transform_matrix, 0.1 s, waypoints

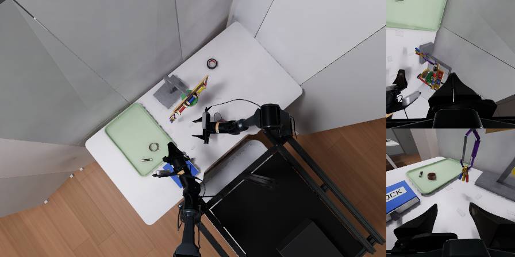R 299 29 76, 61 65 -47, 73 -69 -1, 71. L 293 180 274, 94 -23 -27, 34 44 83, 0. Camera 179 144 1284, 10 -9 -99, -65 -76 0
right matrix: 0.323 0.727 0.606 0.299 0.335 -0.686 0.645 0.029 0.885 -0.005 -0.466 0.076; gripper: 0.071
left matrix: 0.072 0.345 0.936 0.293 0.869 0.438 -0.229 0.180 -0.489 0.830 -0.268 0.274; gripper: 0.000

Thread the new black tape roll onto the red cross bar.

right matrix: 0.316 0.724 0.613 0.304 0.328 -0.690 0.646 -0.029 0.890 -0.003 -0.455 0.080; gripper: 0.072
left matrix: 0.077 0.343 0.936 0.293 0.871 0.434 -0.231 0.177 -0.486 0.833 -0.265 0.272
